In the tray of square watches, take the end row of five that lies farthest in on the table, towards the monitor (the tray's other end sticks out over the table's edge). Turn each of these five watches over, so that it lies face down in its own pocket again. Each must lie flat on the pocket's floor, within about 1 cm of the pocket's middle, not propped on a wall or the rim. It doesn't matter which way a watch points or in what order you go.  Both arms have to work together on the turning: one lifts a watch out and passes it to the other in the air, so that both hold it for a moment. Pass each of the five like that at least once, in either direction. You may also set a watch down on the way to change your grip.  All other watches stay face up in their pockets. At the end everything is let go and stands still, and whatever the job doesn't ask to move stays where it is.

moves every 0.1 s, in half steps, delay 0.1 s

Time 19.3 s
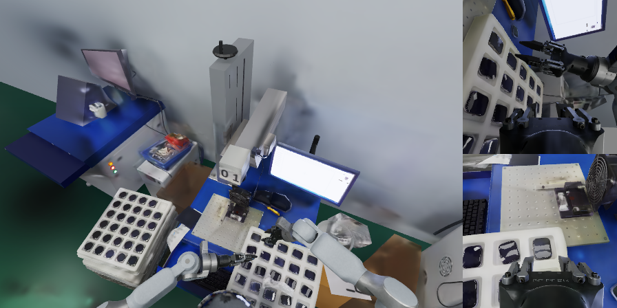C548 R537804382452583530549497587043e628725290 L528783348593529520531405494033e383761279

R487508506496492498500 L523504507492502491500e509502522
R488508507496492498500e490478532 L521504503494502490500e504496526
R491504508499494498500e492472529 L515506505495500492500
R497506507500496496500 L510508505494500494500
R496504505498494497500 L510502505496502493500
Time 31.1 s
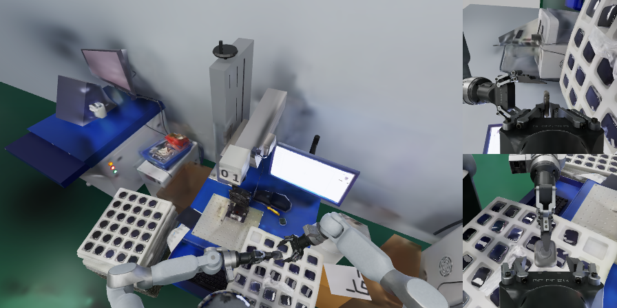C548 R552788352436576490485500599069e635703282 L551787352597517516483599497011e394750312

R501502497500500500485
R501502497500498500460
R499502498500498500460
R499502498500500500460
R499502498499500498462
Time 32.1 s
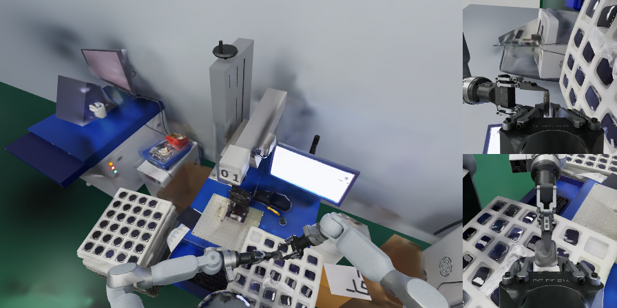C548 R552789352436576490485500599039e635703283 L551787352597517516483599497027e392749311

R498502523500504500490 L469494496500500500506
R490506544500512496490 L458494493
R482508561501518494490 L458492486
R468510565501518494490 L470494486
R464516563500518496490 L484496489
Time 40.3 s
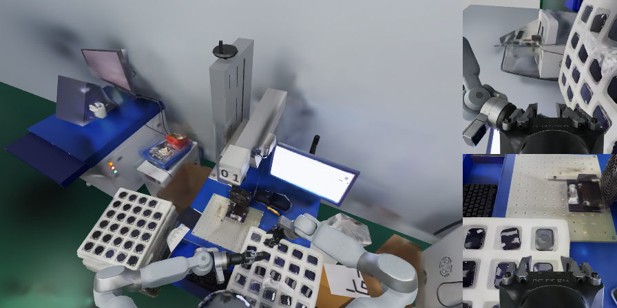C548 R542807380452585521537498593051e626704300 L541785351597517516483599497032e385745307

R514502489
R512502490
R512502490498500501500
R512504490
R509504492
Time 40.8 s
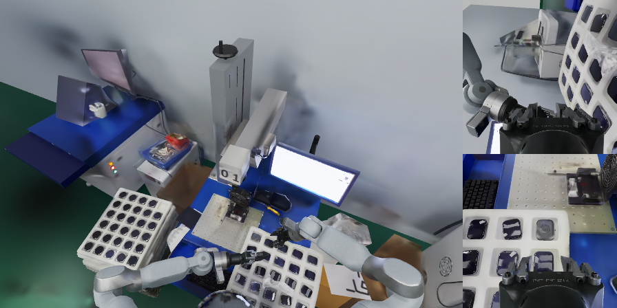C548 R546808378452585521538499593051e628703296 L541785351597517516483599497032e385745307

R506502491e502486499
R506502491500500500492e502484499
R508502495500502500492
R506502494500502500494
R504502495
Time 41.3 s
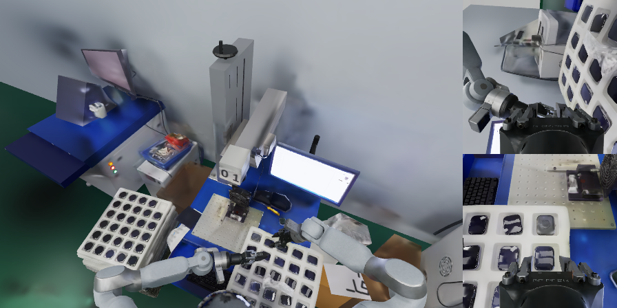C548 R548808377452585521539499592044e629702296 L541785351597517516483599497032e385745307

R500502496
hold
hold
hold
hold
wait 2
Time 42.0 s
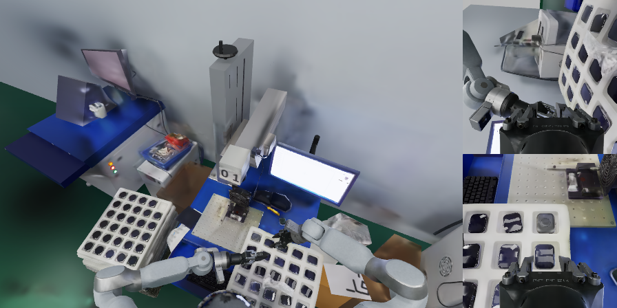C548 R549809376453585521539499592044e629702295 L541785351597517516483599497032e385745307

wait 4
R500510500500498500500
R500520500
R503528498
R504530500
R504524502
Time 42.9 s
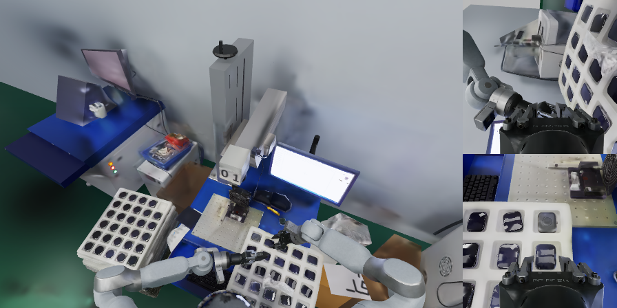C548 R548812376452585521538499593044e628703296 L541785351597517516483599497032e385745307

R506518501
R506510501
R504508500
R503504501500500500460
R503504501500498500460
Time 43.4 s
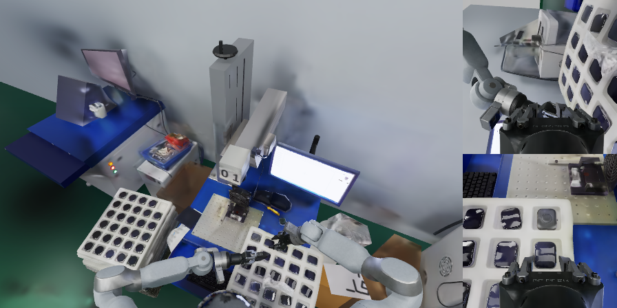C548 R548814376452585521538499593040e628704297 L541785351597517516483599497032e385745307

R503504501500500500462
R503504498497500499462
R503504498497500499462
R503492498
R503480498
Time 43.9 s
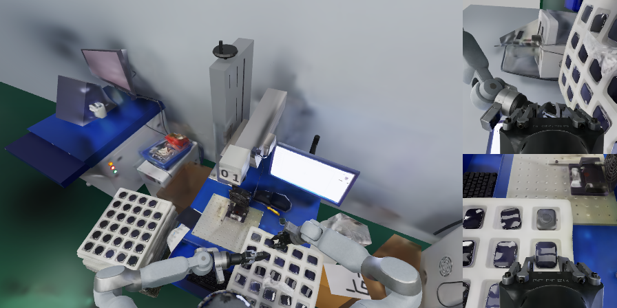C548 R548814376452585520537499593039e628703297 L541785351597517516483599497032e385745307

R501462497501496502490
R499452498502494503490
R504440491502484506490
R504428481503476508490 L500498500
R506452491502484503490
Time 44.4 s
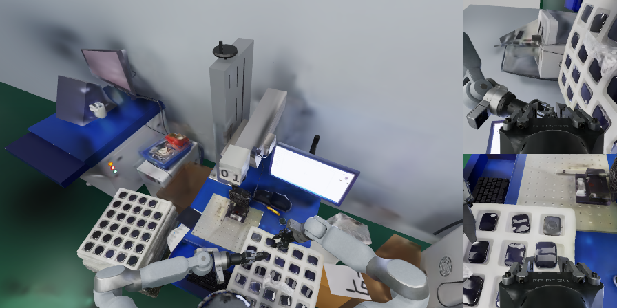C548 R549802373447584515527500596039e630700294 L541786351597517516483599497032e385745307

R508460479500484504490
R508454457500476507490e516498466
R514454465502480506490e515500464
R505462464503480508490 L511500503
R505470455503476508490 L517502504
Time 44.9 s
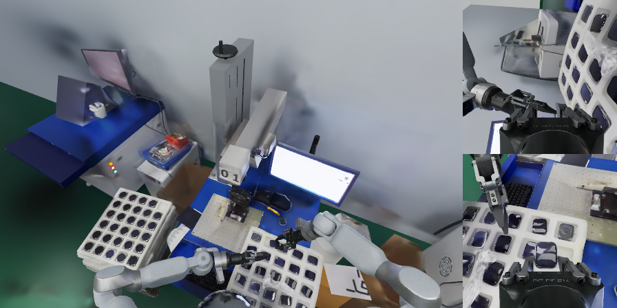C548 R551793365442581505510501599039e633698288 L542786350597517516483599497032e386746308

R508472460502480506490 L519502504
R505484478500488504490 L509502506
R502490480500488504490 L515502509
R501492476500484504490 L521504511
R504492476499486503490 L521504508
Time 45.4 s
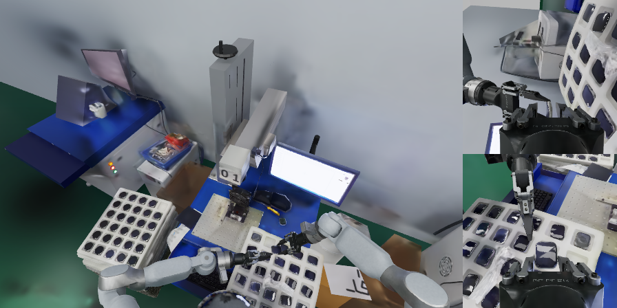C548 R552789357438578496495501600039e634698284 L546786351597517515483599497032e389747309

R504494483501490502490 L517506508
R504494491501492502490 L511504507
R501496490501492502490 L510504505
R500496493501492502490 L510504508
R499498491499492503490 L511504507
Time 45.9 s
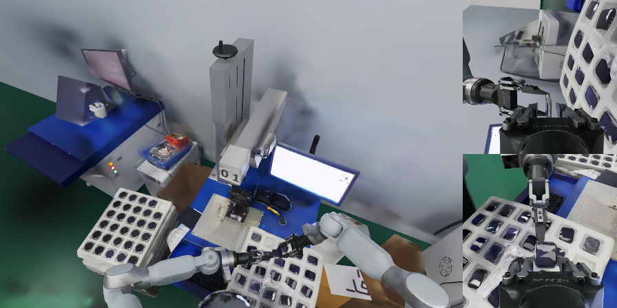C548 R552789353437577492488500599039e634698284 L550786351597517515484599496032e392749311

R501498490499492503490 L511504507
R500498493 L508504505
L505502504501498502492
L503502505501498502492
L504500502500500500470
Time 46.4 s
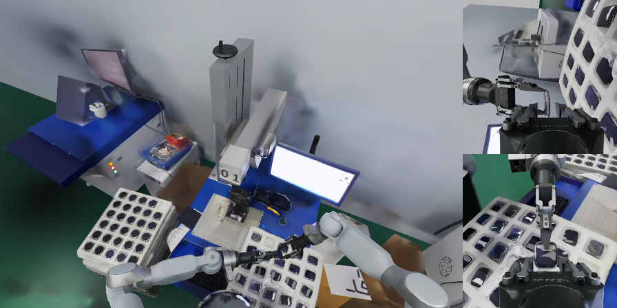C548 R552788352436576490485500599039e634698284 L551787352597518516483598497026e393750312

L503500501500500500474
L501502502500500500484
L503498501500500500490
L503498501500500500490
L501498502500500500490
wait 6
R500500500500500500524
R500500500500500500524
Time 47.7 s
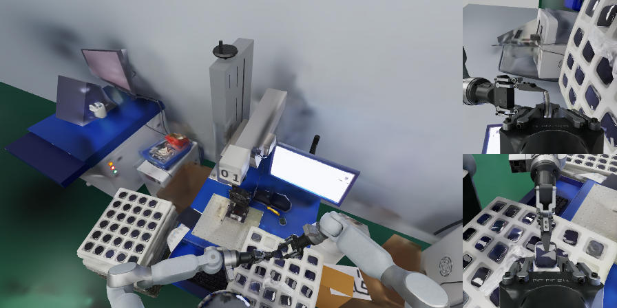C548 R552788352436576490484500599040e634698284 L551787352597518516482598496011e394750311

R500500500500500500521 L500500500469494496490
R501500502500500500507 L499502498437488490490
R501500502 L500502493413486486490
R501500502 L500502493398482484490
L500502496394482482490e509542461
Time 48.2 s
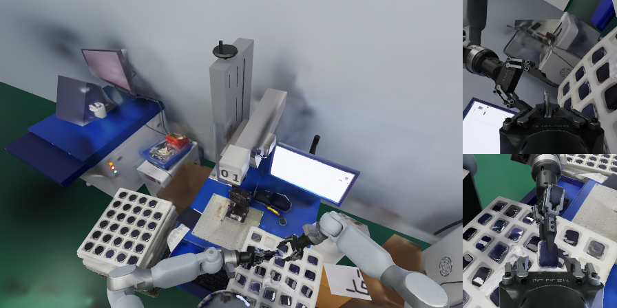C548 R552788352436576489484500599061e634698284 L552786353597518516496579439011e394754308

L499506498395480483490e510546456
L498508501393480484490
L498506501393482484490
L497506499393482484490
L497508499393480484490e524548447
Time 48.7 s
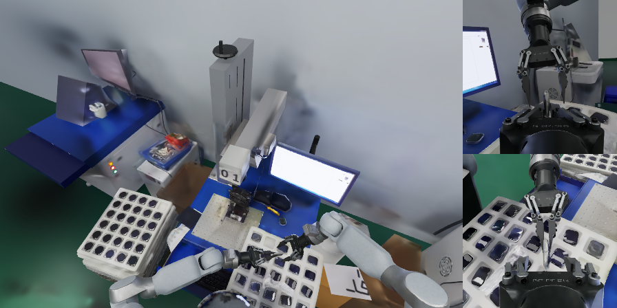C548 R552788352436576489484500599061e634698284 L552786352597517515517490402011e398763299

L498508497393480484490e530554439
L500506496391482484490
L497504499392482483490
L497504499393480484490
L498508497396482485490
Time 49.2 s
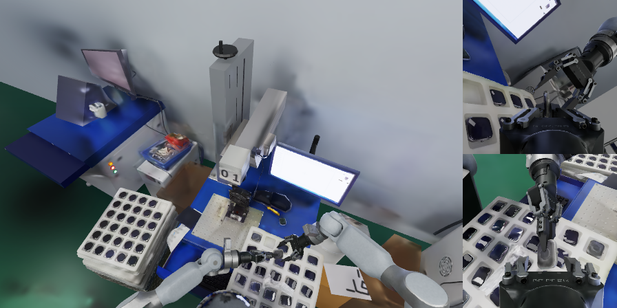C548 R552788352436576489484500599061e634698284 L552786353597518515523410462011e404773288

L500502496403484485490e516516476
L498506497447492491490e498500497
L496508500488496500490
L497506499
hold
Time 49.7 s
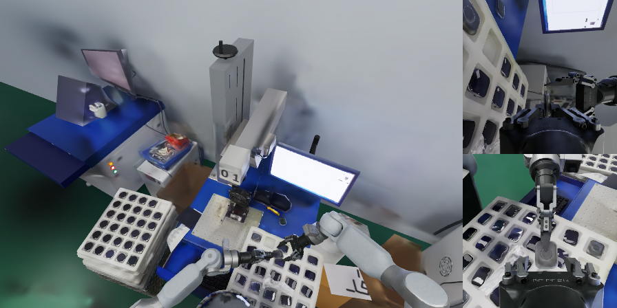C548 R552788352436576489484500599061e634698284 L552786352597517515517402504011e408777283

L499504498
L499504498
hold
hold
hold
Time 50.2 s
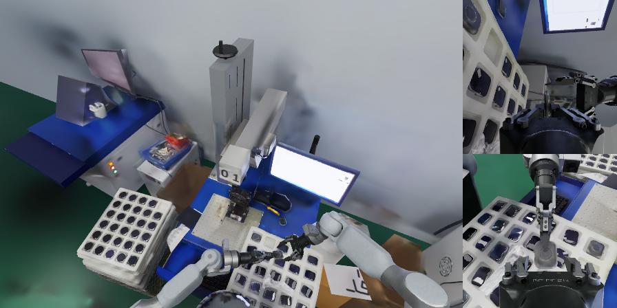C548 R552788352436576489484500599061e634698284 L552786352597518515517402504011e407776283

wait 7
R500502500500500500493
R502502499500500500493
R502502499500500500460 Le484486520
R502502499500500500460 Le484486520
R502502499500500500460
R502502499500500500462
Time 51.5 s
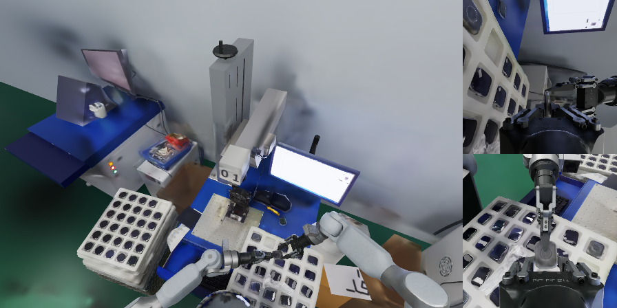C548 R552788352436576490484500599040e634698284 L551787352597518515517402504011e406775285

R502502499500500500462
R502500499500500500462
L500498500502502499523
L498498501502500499523
R500502512502504499490 L482496497500500500519e468476517
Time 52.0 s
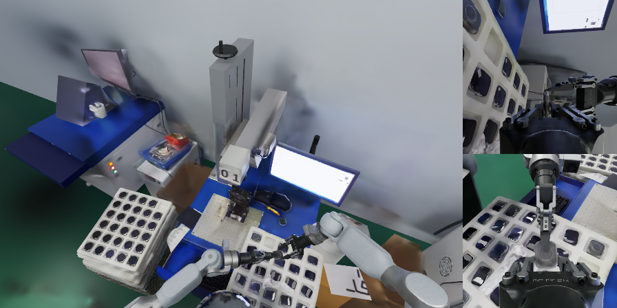C548 R553788352436576490484500599040e634698285 L552786352597517515517401503027e404774285

R499502522501506497490 L468498494498500501506e451468516
R496510543500514496490 L458496498
R492514562500522496490 L458492493
R488526564501524494490 L468496494
R484534565501522494490 L484498493e472474513
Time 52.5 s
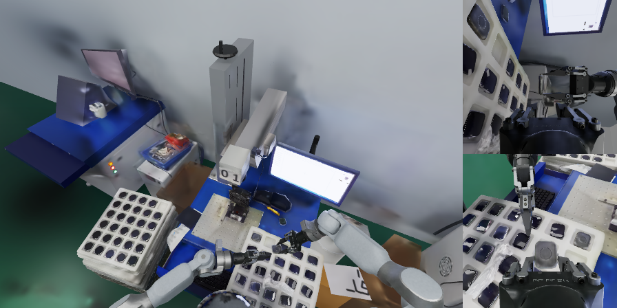C548 R552792363439579499499500600040e632699289 L542785352597518516517402504032e396769286

R481536557500520496490 L491498494e476474522
R485536547498522494490e489526524 L492500503
R487534536500522493490e494526513
R485528526501518497490
R485516514500510500490 Le492484517
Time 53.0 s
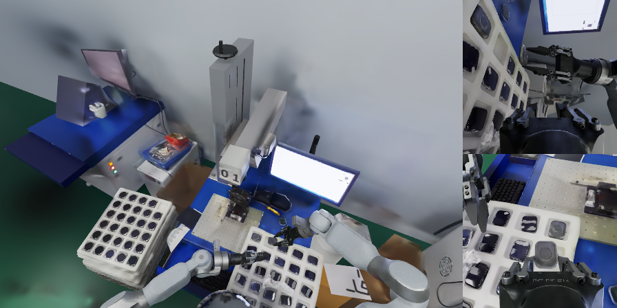C548 R550802374444582510518501598040e630703294 L541785350597518515517402504032e392765288

R489514509501510497490 Le489482521
R492514510501514497490
R490514504501512497490
R493512504501510497490
R492504503500508500490
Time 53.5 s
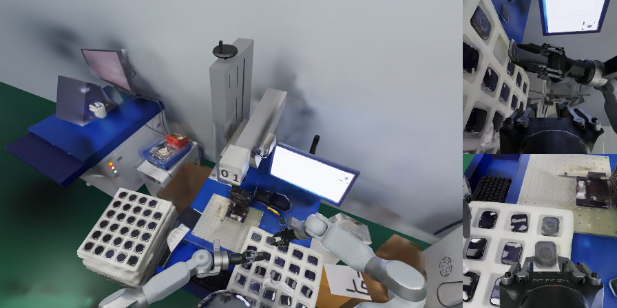C548 R549806376448584516528500596040e629704295 L541785350597517515517402504032e391763290

R492504503500508500490 Le491482520
R495506503501510497490 Le489480521
R494508502501512497490
R493506500501510497490
R493502497
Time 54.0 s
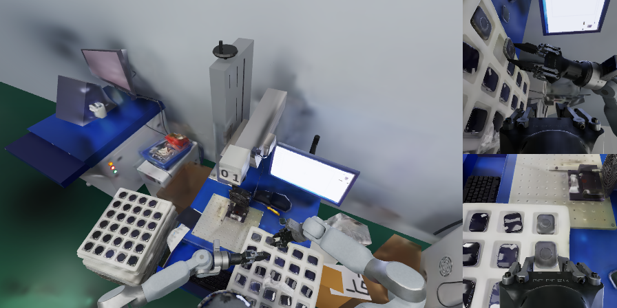C548 R549809377452586520537499593040e629705294 L541785351597518515517402504032e390761292

R493496500
R497496502
R497496502
R497496502
R497496502
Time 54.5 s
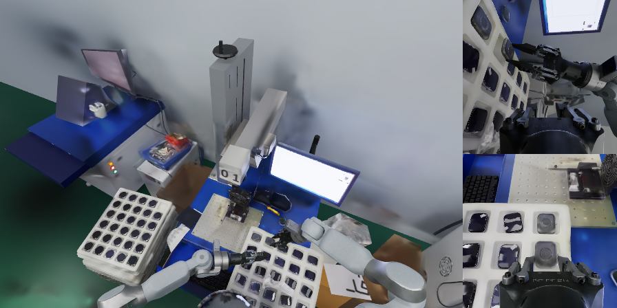C548 R548809377452586520537499593040e629706294 L541785350597518515517402504032e390761293

hold
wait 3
R500508500
R500518500500502500490
R502524499
R502526499
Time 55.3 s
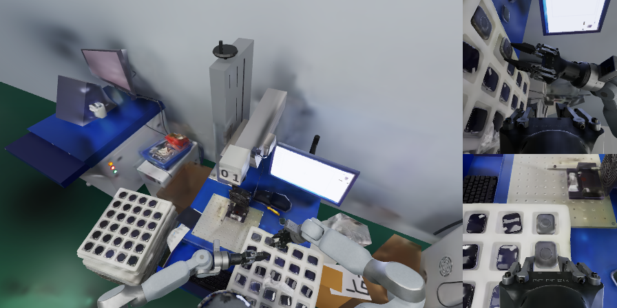C548 R548811377452585521538499592040e629706295 L541785351597518515517402504032e390761293

R502522499
R502518499
R502512499
R502508499
R502506499498500501514
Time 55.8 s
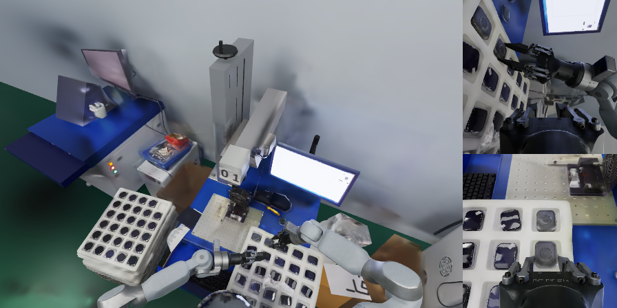C548 R548814377452585521538499592040e629708295 L541785351597517515517402504032e390761293

R502504499500500500506
R503502498
hold
R502492499e499486503
R502484499e501482502
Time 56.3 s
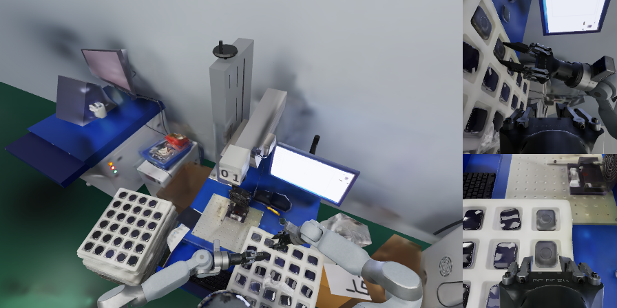C548 R548814376452585521539499592045e629707295 L541785351597517515517402504032e390761293

R503474501
R506470498
R522472491500500500506
R535476485500500500506
R546490483500500500505
